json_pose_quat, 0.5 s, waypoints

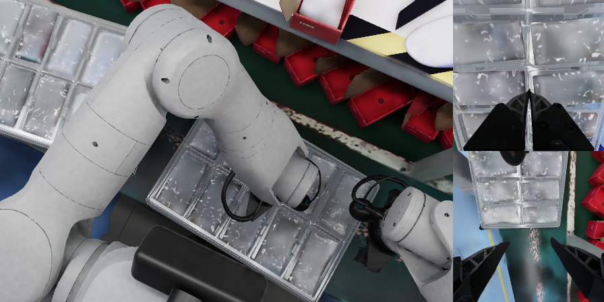R 245 -244 198, 0 0 -100, 100 -8 0, 82. L 237 -39 66, -4 3 -100, -99 10 4, 3. Camera 114 -10 1125, 16 8 -98, 43 -90 0
{"right": {"position": [0.245, -0.244, 0.198], "rotation": [0.001, -0.735, -0.679, -0.002], "gripper": 0.082}, "left": {"position": [0.237, -0.039, 0.066], "rotation": [0.004, 0.672, -0.740, -0.024], "gripper": 0.003}}

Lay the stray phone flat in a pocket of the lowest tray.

{"right": {"rotation": [0.000, -0.734, -0.679, -0.002]}, "left": {"position": [0.243, -0.005, 0.168], "rotation": [0.000, 0.679, -0.734, 0.000], "gripper": 0.000}}
